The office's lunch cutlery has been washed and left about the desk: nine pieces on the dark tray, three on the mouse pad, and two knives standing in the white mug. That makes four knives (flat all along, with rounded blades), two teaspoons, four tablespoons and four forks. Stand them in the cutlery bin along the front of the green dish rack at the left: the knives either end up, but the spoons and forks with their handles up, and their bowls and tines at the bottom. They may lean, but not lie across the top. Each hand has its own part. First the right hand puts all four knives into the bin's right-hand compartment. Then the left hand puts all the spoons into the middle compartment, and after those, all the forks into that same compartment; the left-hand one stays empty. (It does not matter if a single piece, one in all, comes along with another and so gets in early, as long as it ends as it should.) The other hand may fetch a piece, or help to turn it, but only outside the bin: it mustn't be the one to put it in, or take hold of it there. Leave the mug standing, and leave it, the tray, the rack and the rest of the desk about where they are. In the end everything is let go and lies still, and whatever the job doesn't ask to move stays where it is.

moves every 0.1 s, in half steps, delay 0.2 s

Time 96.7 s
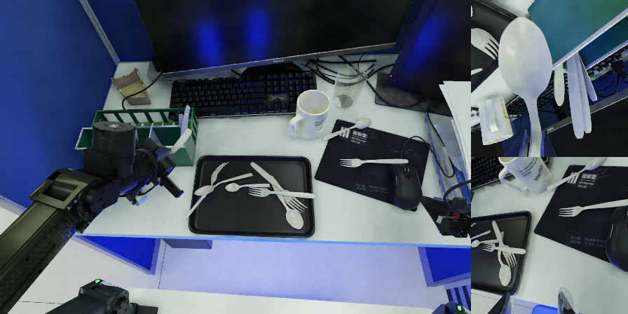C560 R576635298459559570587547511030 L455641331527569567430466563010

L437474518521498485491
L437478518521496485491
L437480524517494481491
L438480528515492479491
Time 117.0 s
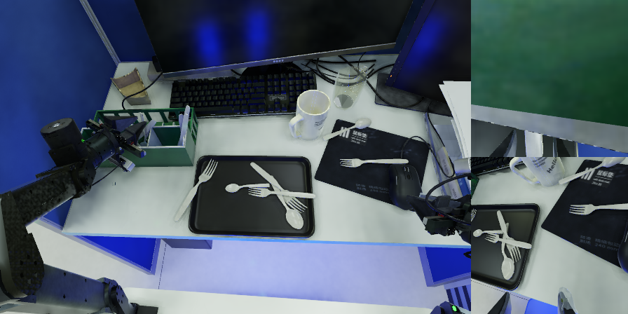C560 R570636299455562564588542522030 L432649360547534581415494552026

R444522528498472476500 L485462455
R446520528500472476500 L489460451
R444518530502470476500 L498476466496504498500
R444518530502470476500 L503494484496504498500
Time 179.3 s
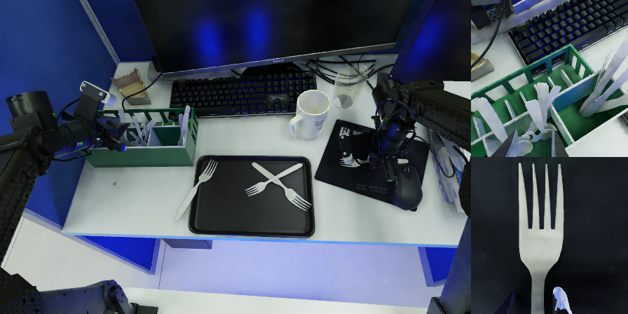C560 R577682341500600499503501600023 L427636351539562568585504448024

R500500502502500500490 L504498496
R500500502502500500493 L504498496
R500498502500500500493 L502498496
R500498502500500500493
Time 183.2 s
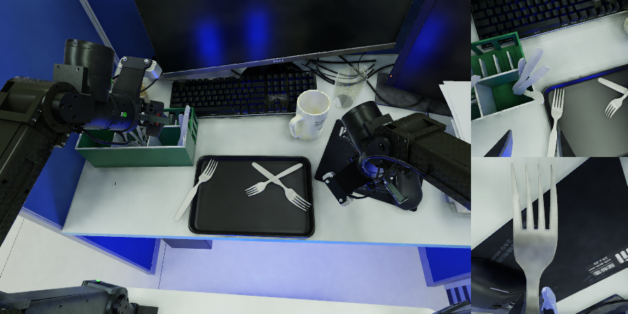C560 R563661325518594530447484583008 L457620339526582550594490468031

R456486499521464481493 L557500482497478510500
R452486499521464483493 L559502486501478510500
R448484501523466482493 L559506490505478510500
R448484503525466480493 L560508494507476510500
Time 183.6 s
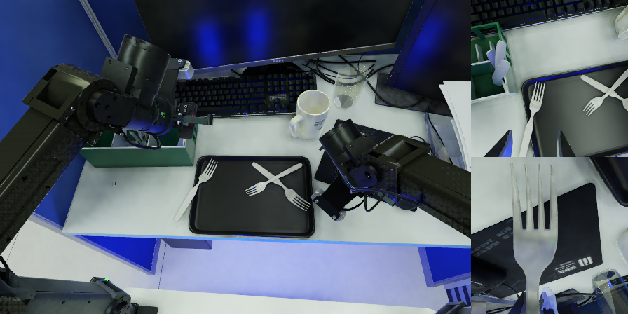C560 R554658324519587545427482566008 L470619335518585549597493476031

R444482506525468480493 L558516502511472509500
R442482508527468480493 L555524510514470507500
R438480508529470482493 L529518512512478505500
R436482508529472480493 L507504512510486503500
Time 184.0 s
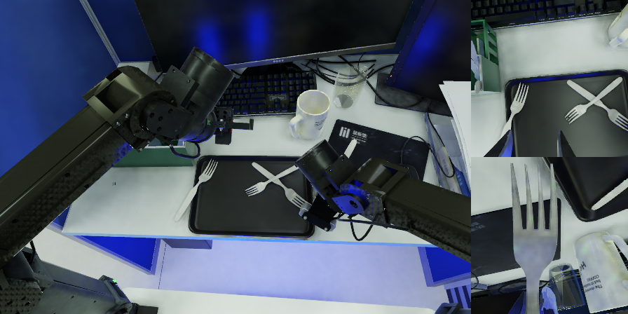C560 R543656323515579560413483545008 L484621333509584553599498487031

R433480512531474480493 L495496508506492504500
R431482513533478480493 L493498509504494504500
R429480515533482480493 L493500509504496504500
R429478515533484480493 L492502507504496504500
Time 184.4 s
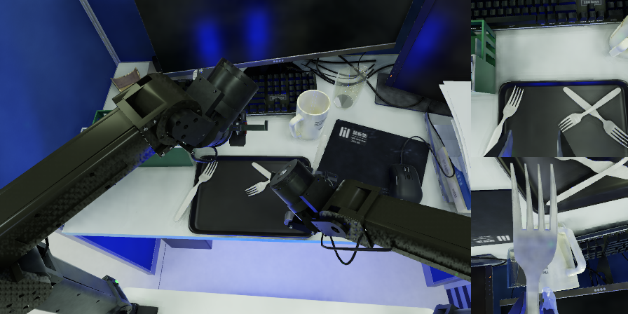C560 R531652324510566575404487525008 L487622334505583556600498493031

R429476517533488482493 L494502504
R427474519533492484493 L496500504
R427476519525496488493
R429476519520498493493
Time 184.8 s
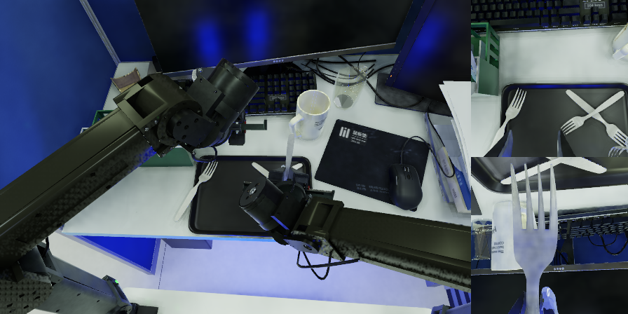C560 R517650325508551586401495512008 L486622334504582557600500494031

R429478519512498495493
R431480521508498497493
R459488513
R467494512
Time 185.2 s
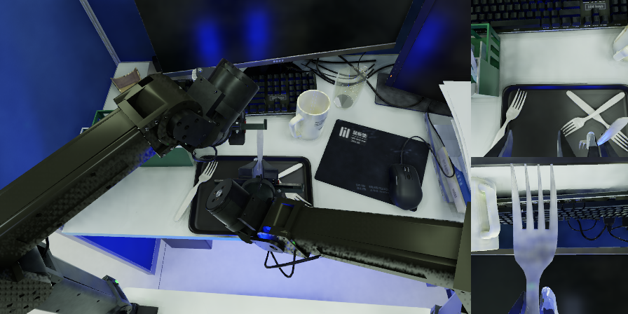C560 R502646329506542590400498507008 L486622334503582558600500494031

R463494514
R459492513504500498493
R478496507
R483496509
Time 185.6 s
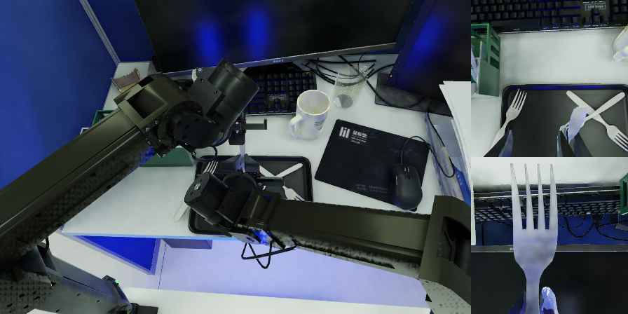C560 R494645331505542591400498506008 L486622334503582558600500494031

R481496511
R481496511
R485498509
R486498507
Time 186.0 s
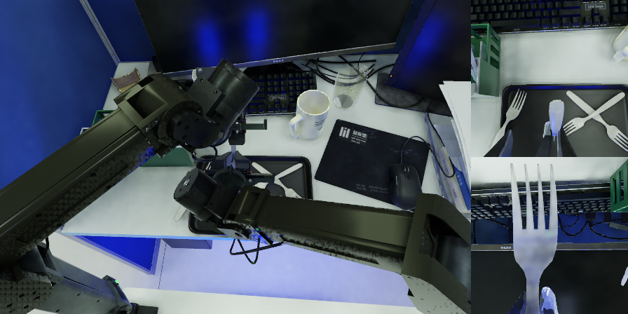C560 R490644333504542591400498505008 L486622334503582558600500494031

R488498507
R486496507
R486496507
R492498505
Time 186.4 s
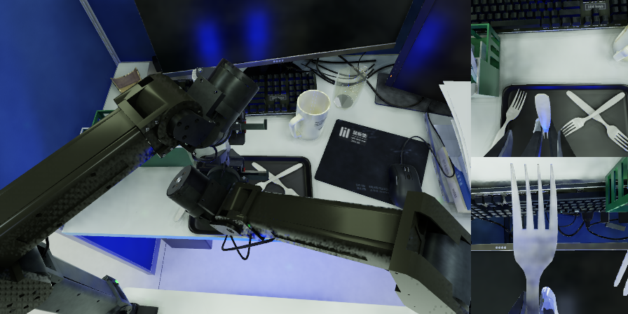C560 R487644334504542591400499505008 L486622334503582558600500494031

hold
hold
hold
hold
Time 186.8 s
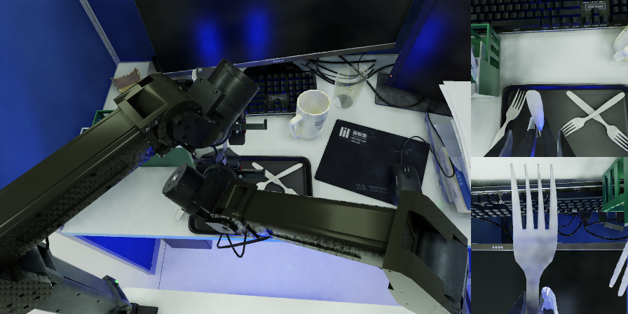C560 R485644335504542591400499505008 L486622334503582558600500494031

hold
hold
hold
hold
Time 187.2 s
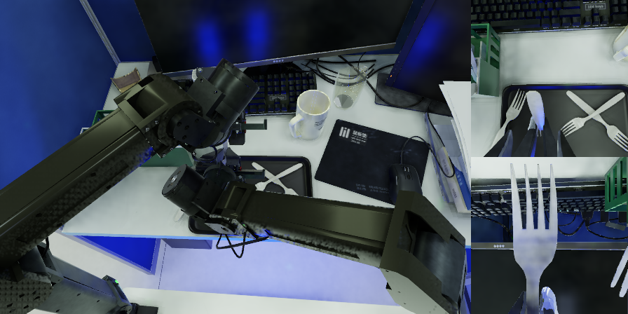C560 R486644335506541591400500506008 L486622334503582558600500494031

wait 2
L500510506498498500500
L499520514496498498500
L499528518496496498500
L503530516494498496500
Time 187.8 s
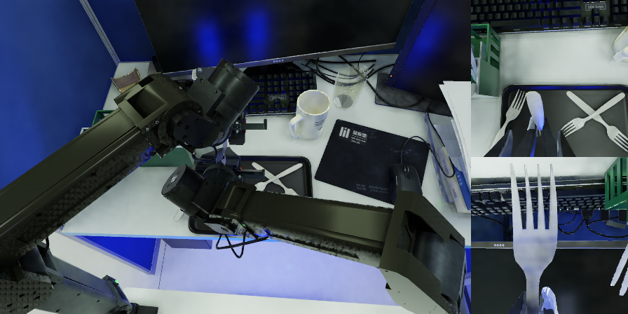C560 R485644335506540591400499506008 L486623335503582558600500495031

L505524514494500496500
L507520512
L507516508
L506516506
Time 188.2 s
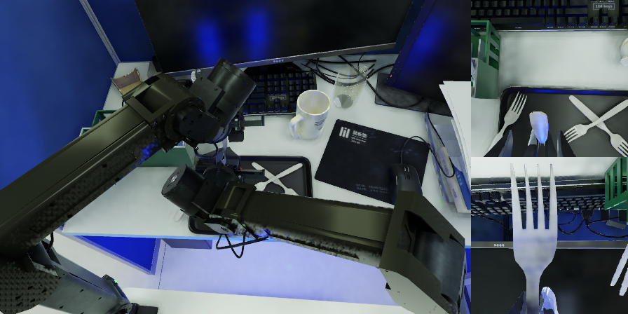C560 R485644335506540591400499506008 L485627338502583556600499498031

L506516506
L507518508
L505516508
L506512504498500498469
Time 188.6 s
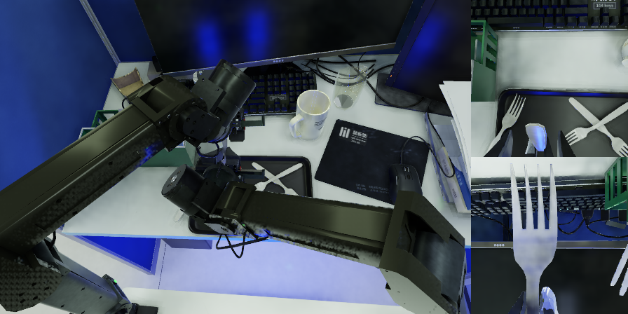C560 R485644335506540591400499506008 L485629340502583556600499498031

L506508500498500498469
L504506500498502498482
L502504500498500500492
L504504498498500500492
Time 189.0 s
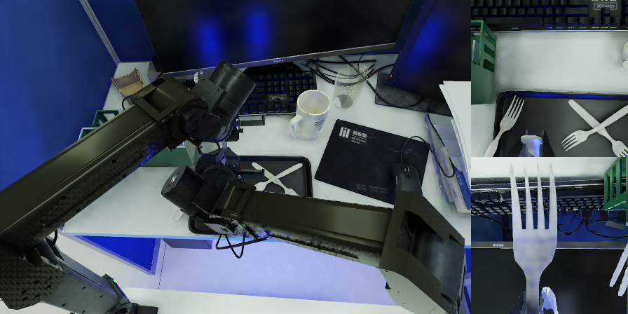C560 R485644335505540591400500506008 L485631341503583555600498498009

L504504498498502500492
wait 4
R500498500500500502518 L500502498498500500504
R500498500500500502518
R499494490500500500514
R499492478 L498494502
R499482458498500502500 L488492503502500502500
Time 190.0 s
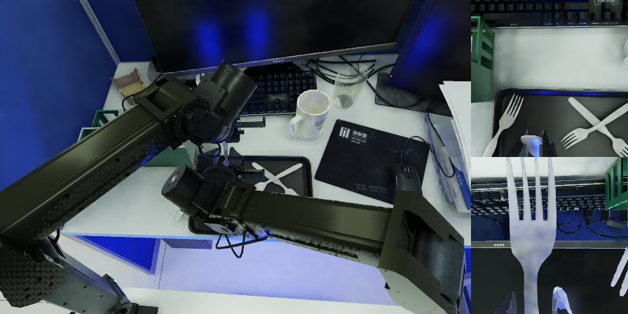C560 R485644335506540591400500507024 L486632341503584554600498497009

R500474446 L476490506504502504500
R516474463491504513500 L452484507507506508500
R529480482485506521500 L437480510507508512500
R542488497478508530505 L431476511507512512500
